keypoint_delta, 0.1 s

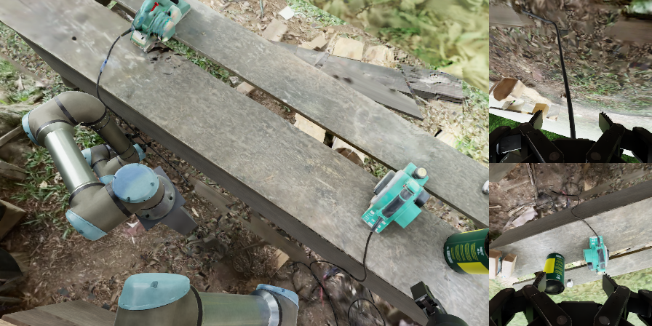R 398 784 -74, 36 89 30, -58 -4 81, 87. L -492 1650 618, 63 58 51, -74 26 62, 88. Camera 1202, 0 96 29, 100 0 0

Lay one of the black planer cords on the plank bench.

L500500500529489474470510525
